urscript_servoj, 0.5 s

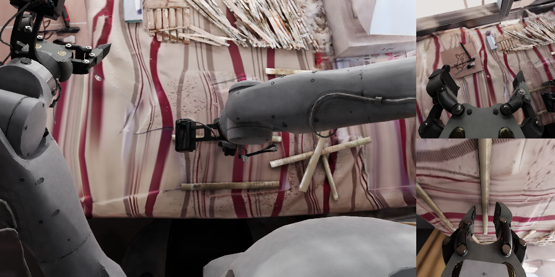R joints 6 -100 -49 -79 7 0 45, 307 37 13, 0 0 -100, 100 -1 0, 40. L joints 84 -85 -117 -117 62 -34 -70, 451 348 217, 77 -21 -60, -25 -97 1, 121. Camera 152 204 852, 18 -15 -97, -2 -99 15
servoj([0.1052, -1.7519, -0.8484, -1.3782, 0.1140, -0.0046, 0.7782]) # right
rq_move(170) # right
servoj([1.4636, -1.4900, -2.0414, -2.0391, 1.0827, -0.5850, -1.2171]) # left
rq_move(0) # left

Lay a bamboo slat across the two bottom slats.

servoj([0.1720, -1.7151, -0.8396, -1.4608, 0.1028, -0.0252, 0.7774]) # right
rq_move(169) # right
